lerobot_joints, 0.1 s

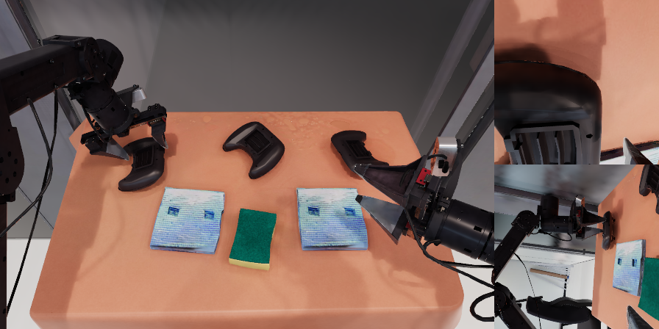R joints 2 54 15 29 -54 66, 259 -159 215, 56 81 -15, 11 -25 -96, 82. L joints -5 134 111 -60 18 -13, 467 202 50, 3 -32 -95, 9 -94 32, 82. Camera -38 -1 649, 62 0 -79, 0 -100 0
{"right_j1.pos": 1.7, "right_j2.pos": 53.6, "right_j3.pos": 14.8, "right_j4.pos": 28.5, "right_j5.pos": -54.5, "right_j6.pos": 66.4, "right_grip.pos": 100, "left_j1.pos": -5.4, "left_j2.pos": 133.6, "left_j3.pos": 111.2, "left_j4.pos": -60.3, "left_j5.pos": 17.8, "left_j6.pos": -12.6, "left_grip.pos": 100}

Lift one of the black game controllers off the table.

{"right_j1.pos": 1.7, "right_j2.pos": 53.6, "right_j3.pos": 14.8, "right_j4.pos": 28.5, "right_j5.pos": -54.5, "right_j6.pos": 66.4, "right_grip.pos": 100, "left_j1.pos": -5.6, "left_j2.pos": 134.3, "left_j3.pos": 110.0, "left_j4.pos": -58.5, "left_j5.pos": 17.0, "left_j6.pos": -13.3, "left_grip.pos": 100}
